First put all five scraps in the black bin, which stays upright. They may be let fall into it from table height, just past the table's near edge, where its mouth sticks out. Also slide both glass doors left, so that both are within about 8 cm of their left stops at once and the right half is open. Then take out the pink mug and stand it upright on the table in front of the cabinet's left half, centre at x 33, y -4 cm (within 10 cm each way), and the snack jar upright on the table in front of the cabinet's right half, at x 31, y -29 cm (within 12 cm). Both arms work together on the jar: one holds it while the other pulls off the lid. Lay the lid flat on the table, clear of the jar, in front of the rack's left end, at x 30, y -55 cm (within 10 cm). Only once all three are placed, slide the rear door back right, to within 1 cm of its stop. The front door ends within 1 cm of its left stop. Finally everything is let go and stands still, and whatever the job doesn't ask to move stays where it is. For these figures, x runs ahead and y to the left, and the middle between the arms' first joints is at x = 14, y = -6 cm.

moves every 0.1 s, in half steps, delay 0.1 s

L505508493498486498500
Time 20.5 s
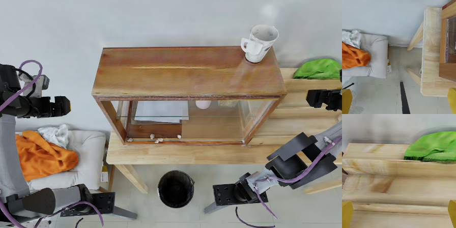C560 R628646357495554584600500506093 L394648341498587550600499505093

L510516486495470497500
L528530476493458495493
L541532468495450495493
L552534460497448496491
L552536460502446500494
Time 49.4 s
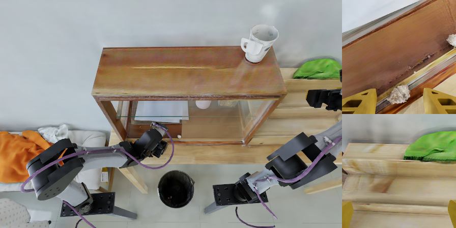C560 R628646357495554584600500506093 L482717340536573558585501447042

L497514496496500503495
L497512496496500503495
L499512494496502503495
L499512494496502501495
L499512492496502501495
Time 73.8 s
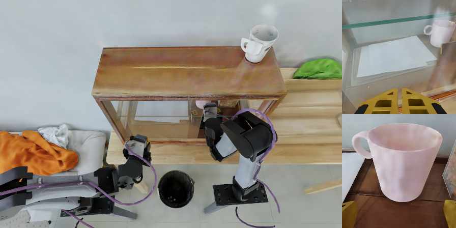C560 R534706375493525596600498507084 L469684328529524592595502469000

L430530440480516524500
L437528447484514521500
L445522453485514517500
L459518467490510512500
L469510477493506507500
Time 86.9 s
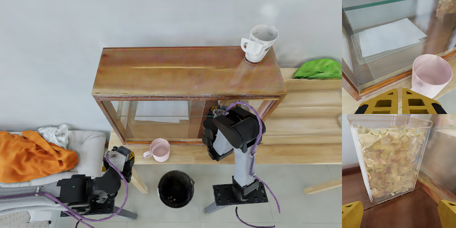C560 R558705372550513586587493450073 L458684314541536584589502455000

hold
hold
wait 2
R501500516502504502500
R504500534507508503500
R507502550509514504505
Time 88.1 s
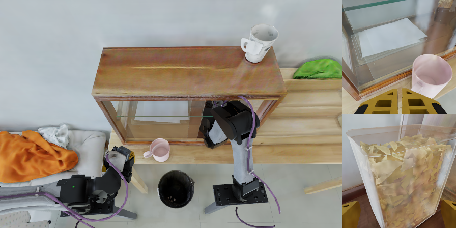C560 R559704385556508582582501443078 L458684314541536584589502455000

R550512474493524495500
R551512470493522495500
R543512457489518496500
R540512444487516494500
R540512431484514491500
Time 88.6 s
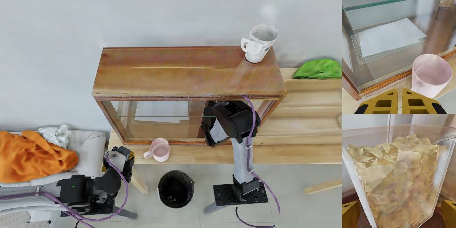C560 R562705385560508579580500440079 L458684314541536584589502455000

R539508426484514491500
R537504424484514491500
R536502422484516489500
R538500422484518489500
R538502422486518488500
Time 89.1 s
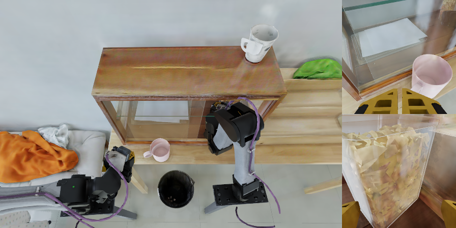C560 R563706376557512581582494443079 L458684314541536584589502455000

R535502426486516488500
R532502433486514488500
R508498458491504494507
R484496481496494499507
R468496494498488502511
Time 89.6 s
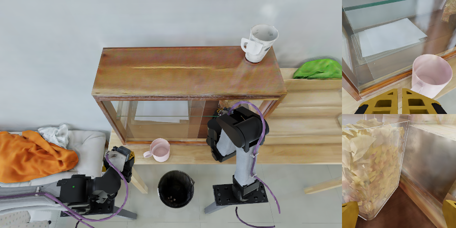C560 R566706368559514580581488443084 L458684314541536584589502455000

R459494499500484502508
R471494497501488504500
R483494497500492502500
R491492496
R493492495
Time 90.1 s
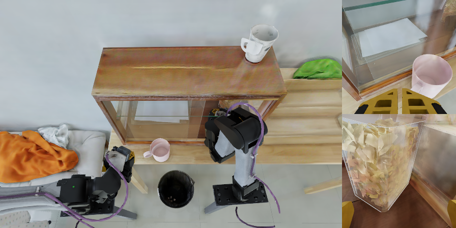C560 R561706368554515583584488448092 L458684314541536584589502455000

R493492495
R493492495
R495494495
R499500494
R501504494
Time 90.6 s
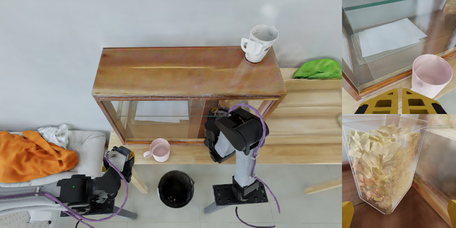C560 R560705369552514584585490448092 L458684314541536584589502455000

R501506496
hold
hold
hold
hold
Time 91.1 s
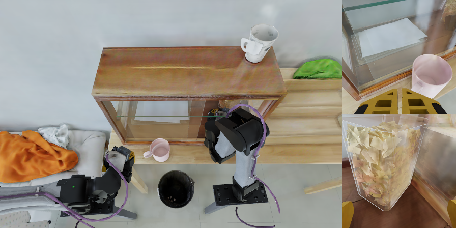C560 R560706368552515584585488449092 L458684314541536584589502455000

R497500519503504504500
R493502538505506505500
R491496561510510508500
R493496572512512508500
R512508563507516505500
R530516551502518502500
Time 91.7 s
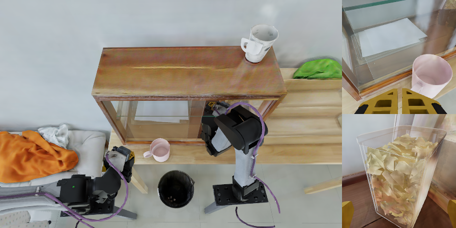C560 R557703376553512584585497447092 L458684314541536584589502455000

R540518539500518502500
R540516537502518500500
R527516525500514500500
R515516517498508498500
R512514508498506498460
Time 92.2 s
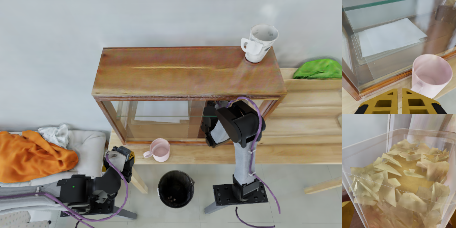C560 R561703383559511580580500440092 L458684314541536584589502455000

R511512506498506498460
R510510508500506498471
R510510508500506500471
R497486496509500502471
R487464486515494505490
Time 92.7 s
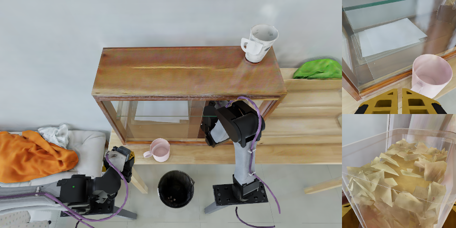C560 R562703384560511579580500440075 L458684314541536584589502455000

R480462449515486505490
R478462417513478506490
R476468393509480504490
R477476388507484503490
R475482387504488501490
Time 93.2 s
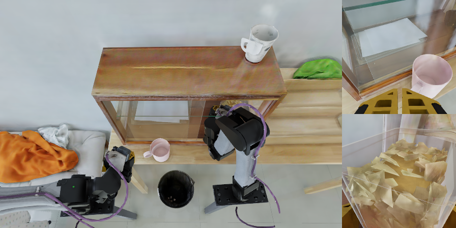C560 R560703371553512584585498447075 L458684314541536584589502455000

R476486384502492500490
R475482401502494502490
R475482419502496500490
R480486437502498500490
R487496443499498494490
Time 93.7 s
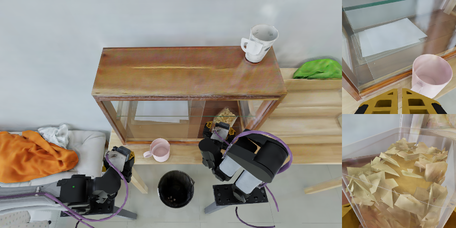C560 R548700350536514592593500464075 L458684314541536584589502455000

R496502448497496493490
R499502449497494493490
R499498451497492494490
R499498453499490496490
R499496453500488498490
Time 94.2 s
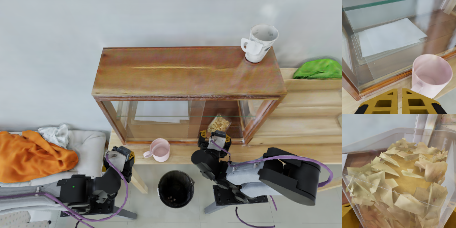C560 R541699340522517596597502477075 L458684314541536584589502455000

R495490454502486502490
R494484454505484507490
R492478455508484511490
R487476452511480516490
R486476448514476520490
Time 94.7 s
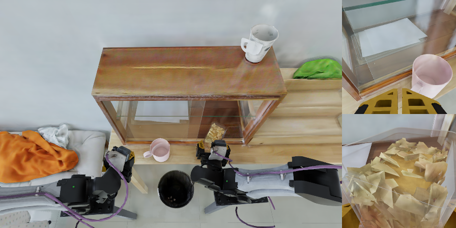C560 R536700330501521598600509497075 L458684314541536584589502455000

R482482446516468511490
R478488445519464505490
R460478459522474490490
R444468470527486479490
R447474490525502493490
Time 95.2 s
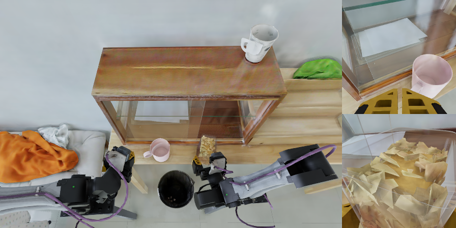C560 R528703318475522594597510523075 L458684314541536584589502455000

R458490502526508509490
R482506512527510511490
R490508514527510511490
R497504517525512505490
R503506518522512500490
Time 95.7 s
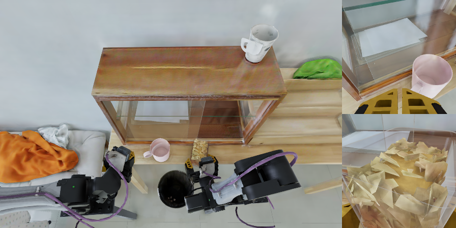C560 R522708318479516596598503521075 L458684314541536584589502455000

R505508513512508498490
R503510507502506500490
R505510505
R507510505
R507510505498502498519
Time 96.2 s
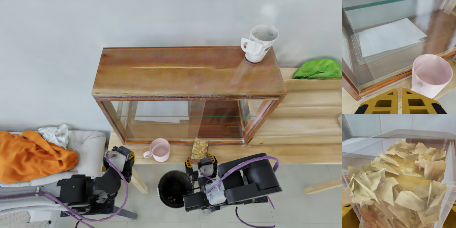C560 R522708319482509598598501518075 L458684314541536584589502455000

R505510503498502498519
R507508505499502496516
R509502504503502493500
R509500504504502491500
R509500502504500491500
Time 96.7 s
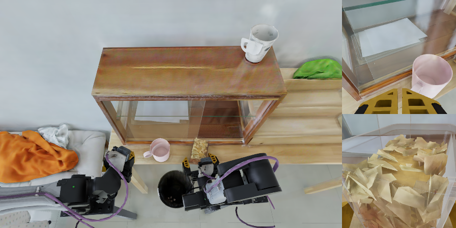C560 R522709319483511598598504517092 L458684314541536584589502455000

R507498503505500493500
R504496501503500495500
R502496502
R500496500
R500496500
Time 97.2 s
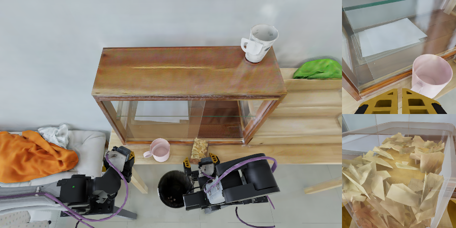C560 R523710319483511598599501517092 L458684314541536584589502455000

R500496500
R500496500
R500496500
hold
hold
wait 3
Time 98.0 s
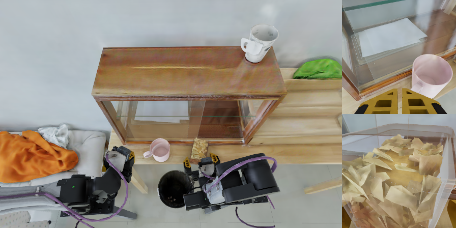C560 R523710319483511598599499517092 L458684314541536584589502455000

R506510497488500490500
R513520494476500480500
R516522487461504475500
R515522481447508475500
R516518477437516479500 L502498500502500498500
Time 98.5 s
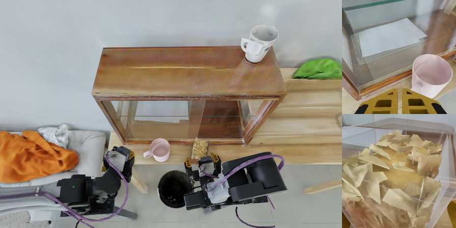C560 R524710319485520597599494516092 L458684314541536584589502455000

R520514476430522483500 L502494502
R520502478426530485500 L520492498506502497514
R523492480423536490500 L540488497510504498509
R519472482424534494500 L573490488515510503523
R517456485422532498500 L600496481519514513515
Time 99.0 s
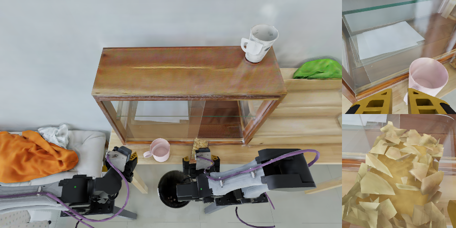C560 R524707318501555584600499500092 L461683314543534584589502454014

R512436490427524510500 L619494474523514512530
R502422491430516519500 L631482471525514503522
R497428496449508524496 L639472470525510491532
R488438500464504525500 L639472470526508485522
R488470492476496515500 L639480470523504480533
